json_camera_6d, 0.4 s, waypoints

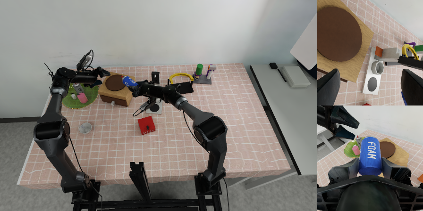R -127 -99 912, -79 -22 58, 60 -50 63, 46. L -289 -147 933, 54 -11 84, 70 -49 -51, 71. Camera 950, 0 -55 -83
{"right": {"position": [-0.127, -0.099, 0.912], "rotation": [-0.145, -0.839, -0.525, 0.601, -0.496, 0.626], "gripper": 0.046}, "left": {"position": [-0.289, -0.147, 0.933], "rotation": [-0.469, -0.863, 0.190, 0.701, -0.494, -0.515], "gripper": 0.071}}

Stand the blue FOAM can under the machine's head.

{"right": {"position": [-0.127, -0.098, 0.912], "rotation": [-0.146, -0.838, -0.525, 0.601, -0.497, 0.626], "gripper": 0.034}, "left": {"position": [-0.189, -0.108, 0.890], "rotation": [-0.588, -0.660, 0.467, 0.379, -0.735, -0.563], "gripper": 0.072}}
